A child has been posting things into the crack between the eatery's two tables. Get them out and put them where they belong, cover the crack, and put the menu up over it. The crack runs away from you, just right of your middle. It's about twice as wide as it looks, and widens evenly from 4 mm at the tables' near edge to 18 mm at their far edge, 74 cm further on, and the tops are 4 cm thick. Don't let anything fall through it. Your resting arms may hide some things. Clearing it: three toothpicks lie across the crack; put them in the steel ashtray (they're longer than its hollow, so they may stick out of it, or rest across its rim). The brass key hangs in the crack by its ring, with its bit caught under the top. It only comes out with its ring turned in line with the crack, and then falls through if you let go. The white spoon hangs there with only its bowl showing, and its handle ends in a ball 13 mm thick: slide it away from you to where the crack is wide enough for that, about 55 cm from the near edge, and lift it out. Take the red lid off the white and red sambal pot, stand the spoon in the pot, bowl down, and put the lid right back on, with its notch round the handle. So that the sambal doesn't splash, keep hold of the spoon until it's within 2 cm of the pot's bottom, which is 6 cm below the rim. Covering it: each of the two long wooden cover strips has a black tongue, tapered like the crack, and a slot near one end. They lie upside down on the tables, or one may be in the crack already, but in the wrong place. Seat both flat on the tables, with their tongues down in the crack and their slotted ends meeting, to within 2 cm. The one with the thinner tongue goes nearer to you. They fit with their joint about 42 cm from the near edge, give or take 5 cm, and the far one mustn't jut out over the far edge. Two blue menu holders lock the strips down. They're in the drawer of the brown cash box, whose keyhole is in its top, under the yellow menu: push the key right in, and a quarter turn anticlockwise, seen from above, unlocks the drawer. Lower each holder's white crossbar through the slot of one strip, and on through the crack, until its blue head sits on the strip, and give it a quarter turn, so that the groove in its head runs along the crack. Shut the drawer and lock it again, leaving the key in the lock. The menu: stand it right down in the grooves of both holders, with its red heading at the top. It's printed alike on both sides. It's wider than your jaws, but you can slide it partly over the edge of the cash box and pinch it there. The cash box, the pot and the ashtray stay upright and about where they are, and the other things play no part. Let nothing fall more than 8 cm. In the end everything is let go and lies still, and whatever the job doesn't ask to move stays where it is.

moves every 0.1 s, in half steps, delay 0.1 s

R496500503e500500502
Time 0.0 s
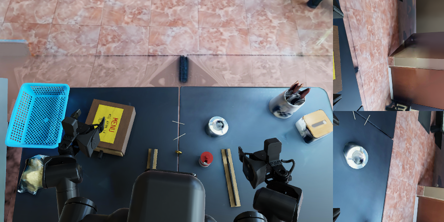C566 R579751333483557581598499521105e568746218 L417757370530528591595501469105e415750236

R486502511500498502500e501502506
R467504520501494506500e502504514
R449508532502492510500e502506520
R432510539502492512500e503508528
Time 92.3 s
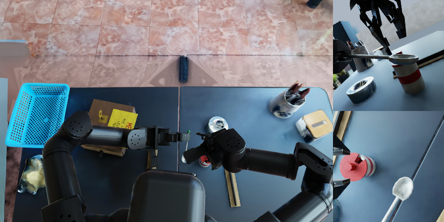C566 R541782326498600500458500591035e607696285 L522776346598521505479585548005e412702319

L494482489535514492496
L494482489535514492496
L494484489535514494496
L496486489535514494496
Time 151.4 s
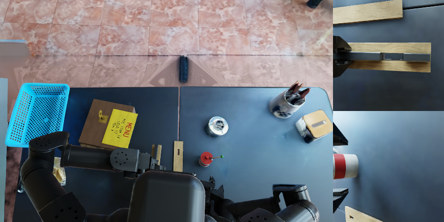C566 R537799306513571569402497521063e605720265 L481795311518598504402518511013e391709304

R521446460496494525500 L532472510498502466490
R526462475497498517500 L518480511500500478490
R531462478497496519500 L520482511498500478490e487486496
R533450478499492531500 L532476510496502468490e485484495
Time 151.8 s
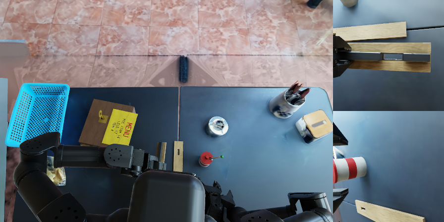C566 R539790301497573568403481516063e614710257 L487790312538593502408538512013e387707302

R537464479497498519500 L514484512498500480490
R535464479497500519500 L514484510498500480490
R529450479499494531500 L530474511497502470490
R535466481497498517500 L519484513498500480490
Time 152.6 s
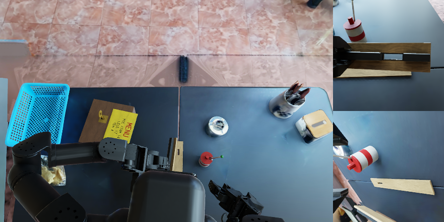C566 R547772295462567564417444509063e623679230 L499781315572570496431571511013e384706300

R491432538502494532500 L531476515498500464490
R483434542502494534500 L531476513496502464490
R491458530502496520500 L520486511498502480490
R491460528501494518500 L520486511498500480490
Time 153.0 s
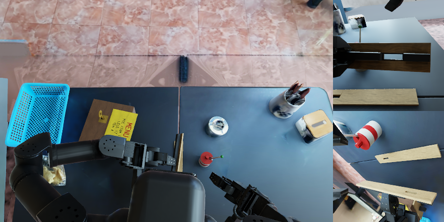C566 R544760302446556563431428506063e621672224 L504777318585552494449585510013e385708299

R483450531499492529500 L530476509496502468490
R493462528501496518500 L519486507496502478490
R496468525502496514500 L520486511498500478490
R488462523500494522500 L531476513498502468490
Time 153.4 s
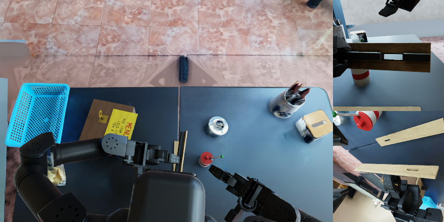C566 R540752306435547560444417504063e621671224 L509772320593535492466594509013e389711301

R493474519501496514500 L535476512496502464490
R501494508 L533476514496502464490
R502502500 L533476514496502464490e540522517
L535476514496502464490
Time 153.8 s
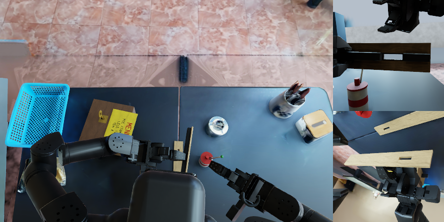C566 R539749309431542559449414502063e622672225 L517766322599507489493600506013e395716303

L533478514496502464490
L533478512496502464490
L533478514496500464490
L533478514496500466490
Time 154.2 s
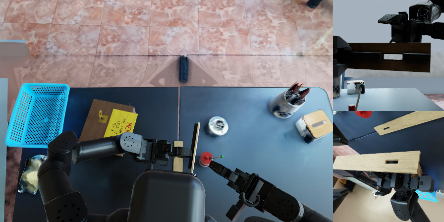C566 R539749309431542559449414502063e622672225 L524760324597480488520598503013e405721305

L520490509498500480490
L516490509499500482490
L516486509498500480490
L521486506496502480490
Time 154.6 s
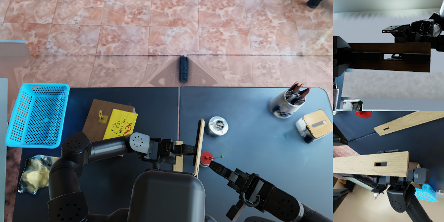C566 R539749309431543558449414502063e622672225 L528757326593464487536593501013e414725306

L513492506497500484490
L511494506500500488490
L509494504500500490490
L509492504499500492490
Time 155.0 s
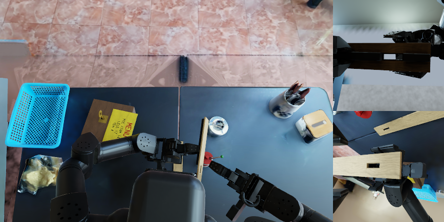C566 R539749309431543558449414502063e622672225 L530755327589455487545589500013e421728306

L509494503499500492490
L509492503498500490490
L509492503498500490490
L505496503
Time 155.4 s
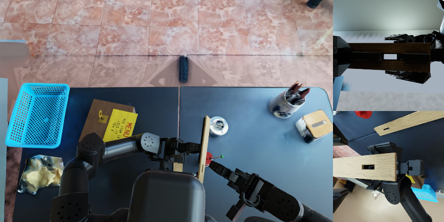C566 R540749309431543558449414502063e622672225 L532754327586450488550586498013e424729306

L502500502
hold
hold
hold
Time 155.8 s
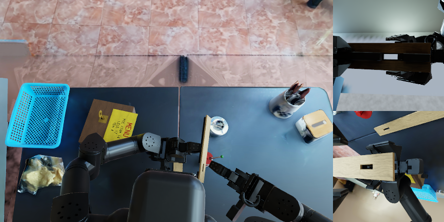C566 R540749309431543558449414502063e622672225 L532754328585449488551586498013e426729306

R493504505
R486510513498498498500
R477512518498496500500
R475510521500496500500
R477510518500496500500
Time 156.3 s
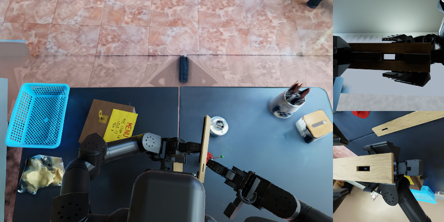C566 R536752311431544557448415503063e623675229 L532754328585449488551586498013e426729306

R480508516
R486506513
R488504510
R489504508
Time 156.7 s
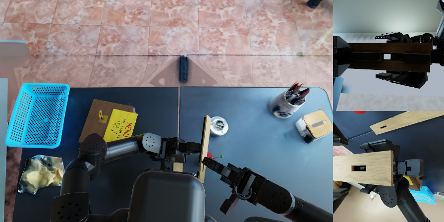C566 R534753314430544556448415502063e623678234 L532754328585449488551586498013e426729306

R489504508
R491504508
R491504506
R491504506
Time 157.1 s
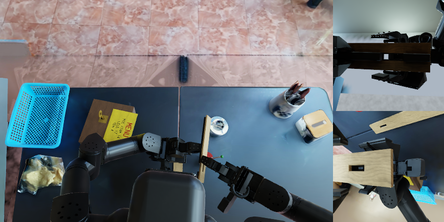C566 R532754315430544556448415502063e623680236 L532754327585449488551586498013e426729306

R494502503
hold
hold
hold
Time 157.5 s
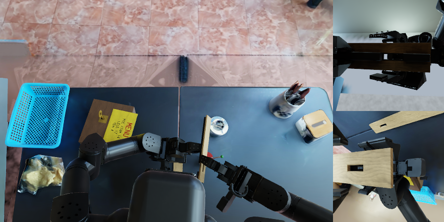C566 R532754315430544556448415502063e623680237 L532754327585449488551586498013e426729306

R498500500500500500460
R498500500500500500460
R498500500500500500460
R500500500500500500460
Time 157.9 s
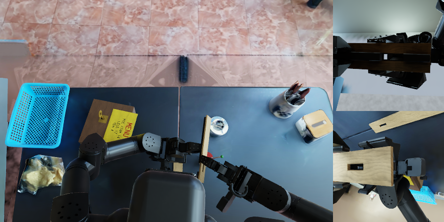C566 R531754315430544556448415502043e623680237 L532754327585449488551586498013e426729306

R500500500500500500460
R500500500500500500460
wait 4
L500500500500500500521
L500500500500500500521
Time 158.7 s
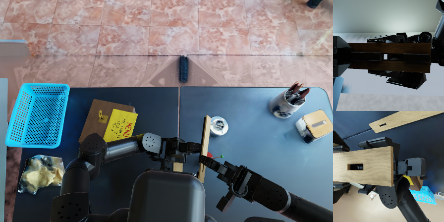C566 R531754315430544556448415502043e623680237 L532754327585449488551586498015e426729306

L500500500500500500518
L500502500500500502506
hold
hold
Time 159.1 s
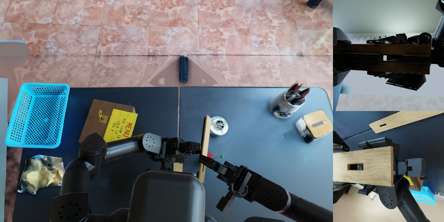C566 R531754315430544556448415502043e623680237 L532754327585449488551586498033e426729306

L498504502
L498504502
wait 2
L491506504
L482510503
R496506509499500496490 L459520507
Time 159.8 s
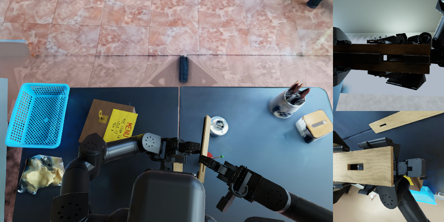C566 R531754315430544556448415502043e623681238 L531754328585449488551586498033e424729306

R493512518499500492490 L438528507503500504500
R493508518499500494490 L450526507
R490516536499498486490 L470490503503498516500
R486528555500498478490 L481460497507496525500
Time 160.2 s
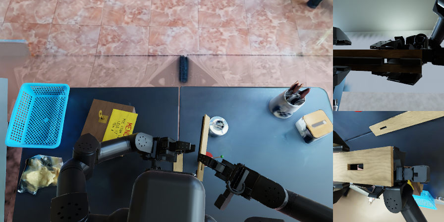C566 R530759320434552555440420504043e623684244 L521758329590458488542591501033e415726306

R482518548501498484490 L480454502507496517500
R482518548501498484490 L473468495506498513500
R482528556500500478490 L454490494506498519500
R477530565502498475490 L441496499506496523500
